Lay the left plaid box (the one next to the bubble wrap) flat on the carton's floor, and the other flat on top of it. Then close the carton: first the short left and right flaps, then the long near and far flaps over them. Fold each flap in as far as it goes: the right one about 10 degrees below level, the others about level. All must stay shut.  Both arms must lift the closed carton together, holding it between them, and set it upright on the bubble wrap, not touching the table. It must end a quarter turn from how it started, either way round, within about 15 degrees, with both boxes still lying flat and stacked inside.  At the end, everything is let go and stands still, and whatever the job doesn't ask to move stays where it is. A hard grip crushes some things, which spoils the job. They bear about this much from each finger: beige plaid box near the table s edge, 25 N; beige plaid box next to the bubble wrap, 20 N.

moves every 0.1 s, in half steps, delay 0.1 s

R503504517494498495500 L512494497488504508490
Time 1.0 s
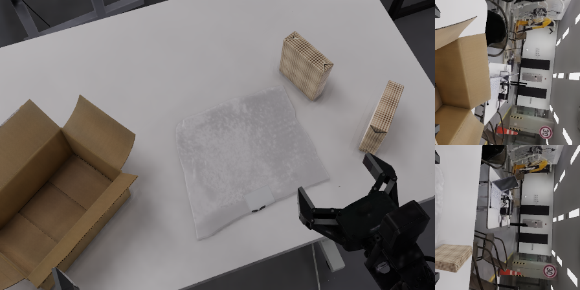C565 R539683331455509589589496545107e598644214 L428690291461509592591490540107e480645174

R507508534485498489500 L525488494473506516490
R510500546484498486492e547498541 L530482487469506519483e472474437
R507496547486498487492e557498554 L533482486470506517488e452472436
R502498545487494485489 L538484489468512518483
R500500544487494485494 L537482491468510518489
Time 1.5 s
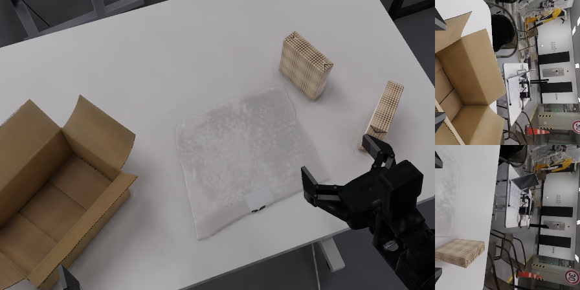C565 R541687340456528585588493547098e604644222 L435687290463528589593514534085e475641165

R503498546486496487492 L535480492469508519483e454482470
R509496548486496487494e522500558 L534480493470508517489e439486479
R508496550486496487492e522498563 L535482501469512519483
R506498549487496485495 L533482504469510519488
R503498547486496487492 L531484510470510517483
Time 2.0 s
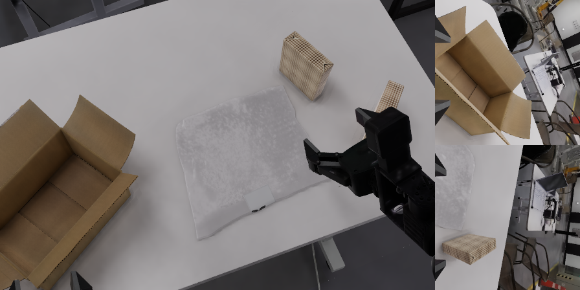C565 R543689351458546578585490551088e608644235 L442685287462548579590539520061e466639163

R503498547486496487494 L531484514473510516489e454520543
R504498548486498487492 L528486520472510518493e450526561
R504500548484498486495 L526484525471510520500
R504500548484496486492 L527486532474510519500
R505500551486496487494 L527488537475510517500
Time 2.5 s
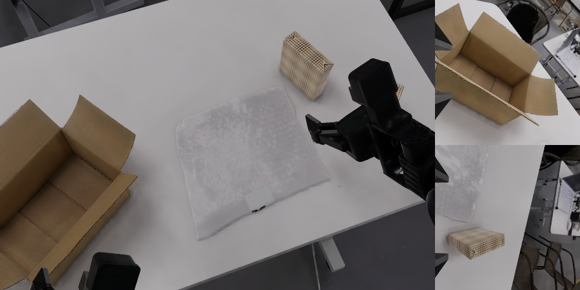C565 R545691361463562569582488555077e606643250 L449684289458563566583556500050e459644177

R506502549484496486492 L522492539472510518500
R505502546484496486495 L520492542471510520500
R505498551486498487492 L520494547473510521500
R506500549484498486494 L536508536462510520500e602520586
R505500546486496487492 L542508537459512523500e585512598
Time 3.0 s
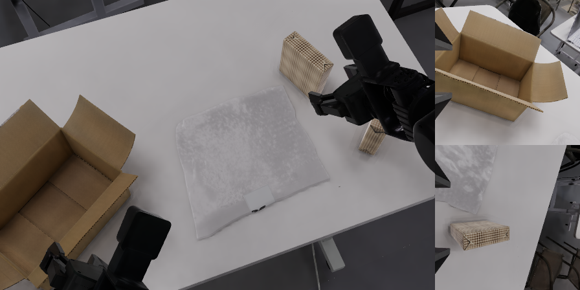C565 R547694371469576557579487560066e602639268 L449685296453569555575564484050e461649197

R505498542490498489495 L546502539459512523500e580508594
R506500531492498490500 L545500536461512522500e575502581
R501498518496498494500 L537502526473508516500e561500554
R501498516495500496495 L525506518480504511500e545498536
R505504513494500495495 L511506514487502505500
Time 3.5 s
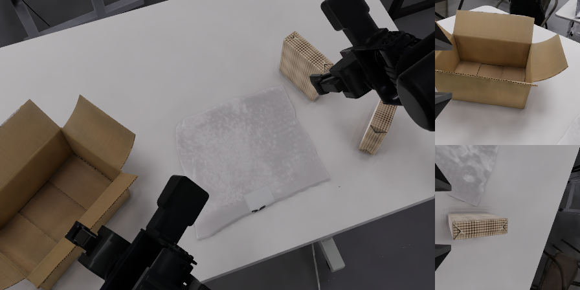C565 R548694378474582551577486562061e598634279 L456686301446573542564567464050e473650209

R502500519494498495500 L507504514489502504500
R500502515494498495500 L505502513489502506500
R501500516495500496500 L508502512489502506500
R499500513495500496500 L505500513490502507500
R497500507 L504498511
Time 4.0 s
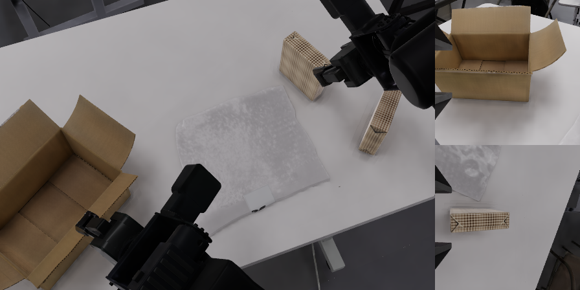C565 R549694381478586547577486563058e595631284 L457687304443575535560566456050e476650214

R497500503 L501498507
hold
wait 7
R495528511500498500505 L488518508
R493556521500496500505 L474538514502500501500
R494544513 L473524512
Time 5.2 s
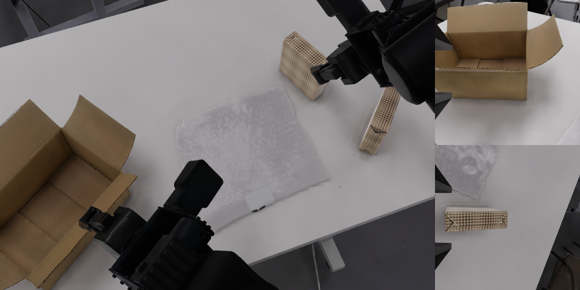C565 R548700384477586546575486564061e592629287 L456691306444575535561566456050e475649217

R493536516 L474520513502500505495
R488540527 L473530516501500503495e499500502
R488546521500500500495 L472526514499500502492e502500501
R489534519500500500495 L479522508500500500492
R494516513500500500492 L488514503500500500492
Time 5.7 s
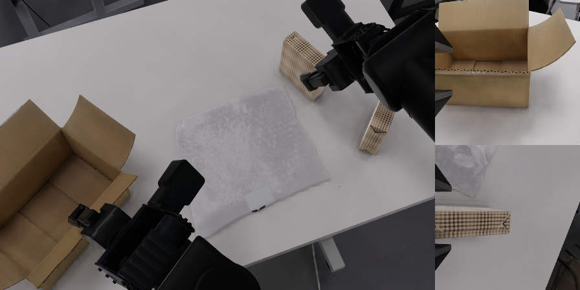C565 R545710388477586546575486564058e584627290 L450696310443573536559568456041e473649218

R498502505500500500492 L494506499500500500492
R500496504500500500492 L496502498500500500492
R501498503500500500492 L496502498499500502492
R501498503500502500492 L496502498499500502492
R499500502500500500492 L498502499500500500492
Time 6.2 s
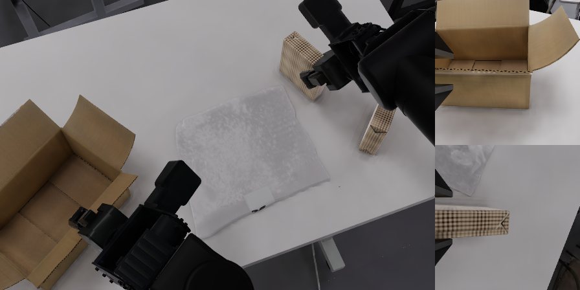C565 R545711389477586546575486564046e581626292 L449697309443574536559568456029e472649218

R499500502500500500492 L498500499500500500492
R501500503500500500492 L498500499500500500492
R500500500500500500492 L498502499500500500492
R500500500500500500492 L498502499500500500492
R500502500500500500492 L498500499500500500492
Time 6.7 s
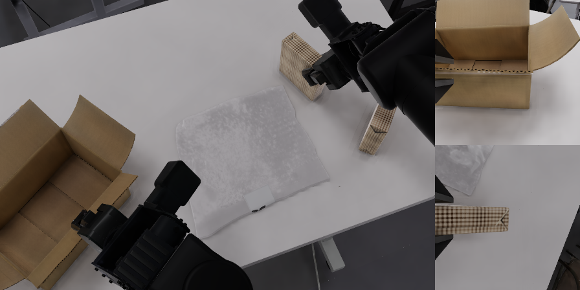C565 R545711389477586546575486564033e582626292 L449697309443574536559568456016e471649217

R500502500500500500492 L499500502500500500493
R499478497502496501492 L494500489500516500494
R495452496505492504492e555506490 L488502477500532500495
R497438497508488506492e564504490 L481506465497538501495
R504440495508488502492 L481502465499540502495
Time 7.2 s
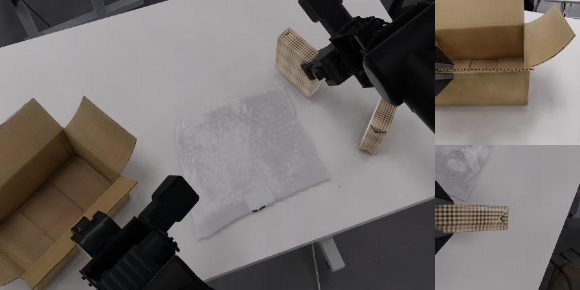C565 R544703389472584547572486568024e587626291 L448697307451574546551567446004e462649208

R494442489507488503492 L484502468499540502500
R489440486507488503492 L483502470499538502500
R490452482509486504495 L479502475499538502500
R489462482510484507495 L478502477499538502506
R489474480510484507506 L477500478499538502500
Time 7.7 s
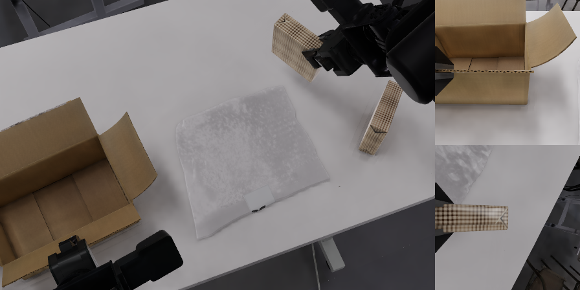C565 R540690385463579549564484575022e599627287 L445698302470573561529568432004e442643192

R489478480510484507500 L478500481499538502500
R487480476510482507500 L476500485498538504500
R487484474510482507500 L477500487498538504500
R486486474511482505500 L477500492499538502500
R483488470509482504500 L478500495499538502500
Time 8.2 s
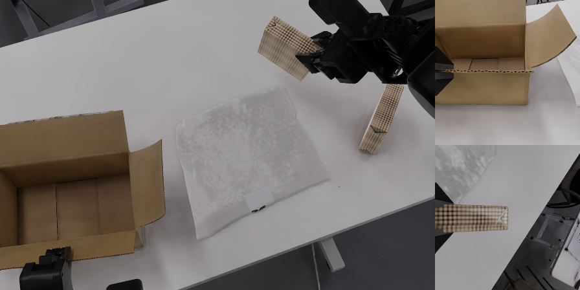C565 R536685379451572549553480582022e607628282 L442697299494574567503568427004e424631186

R482488468508482506500 L476500500500538504500
R483488470510482507500 L476500504500538504500
R484490468511484505500 L477502507499536502500
R484490468509484504500 L478500510499536502500
R481488469508482506500 L483500514501538503500
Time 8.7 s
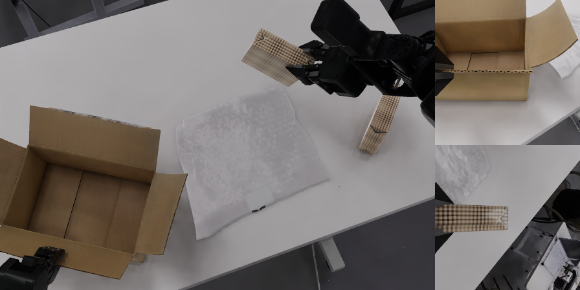C565 R530681372440565547541475588022e612628278 L439698300517573566478568430004e413621189

R483488470510482507500 L483498519501538503500
R483488470511482505500 L484498521501536503500
R482490468509482504500 L486498526501536503500
R481486469508482506500 L492496532501538503500
R481486469510482507500 L497494536502538501500
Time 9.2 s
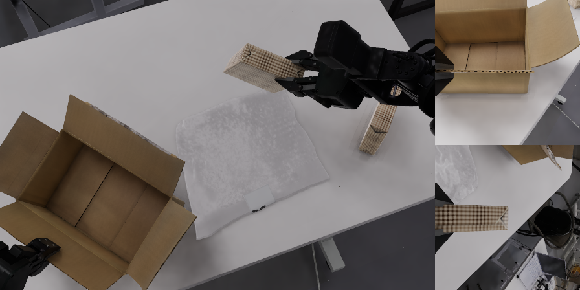C565 R524677364429557541528469591022e616628275 L438698303538574555454567442004e410618202

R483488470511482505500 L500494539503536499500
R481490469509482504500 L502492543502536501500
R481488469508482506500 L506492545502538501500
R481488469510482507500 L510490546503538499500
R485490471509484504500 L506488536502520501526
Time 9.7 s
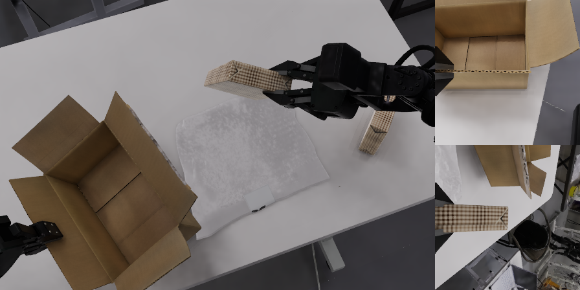C565 R519673357419549534515461591022e618628274 L439699309555574539437567462004e412618221

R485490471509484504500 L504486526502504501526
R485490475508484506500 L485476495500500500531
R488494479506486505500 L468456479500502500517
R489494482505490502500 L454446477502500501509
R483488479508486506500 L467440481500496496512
